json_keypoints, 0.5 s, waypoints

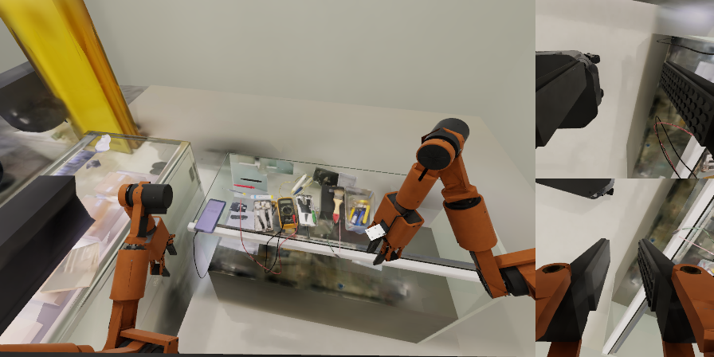R 375 -269 344, -1 -1 -100, 97 25 -1, 24. L 423 304 186, 0 -1 -100, 100 -4 0, 61. Base. Camera 59 1 933, 70 0 -71, 1 -100 0
{"right": {"points": [375.7, -268.1, 464.1, 353.8, -274.2, 344.2, 396.3, -263.3, 343.9]}, "left": {"points": [422.4, 305.1, 305.5, 463.3, 302.6, 185.7, 382.3, 305.4, 185.4]}, "base": [0.0, 0.0, 0.000]}

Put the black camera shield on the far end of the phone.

{"right": {"points": [375.8, -268.0, 463.9, 352.6, -274.4, 344.1, 397.3, -262.9, 343.7]}, "left": {"points": [422.4, 305.1, 305.6, 464.5, 302.4, 185.8, 381.3, 305.5, 185.5]}, "base": [24.6, -4.3, -0.019]}
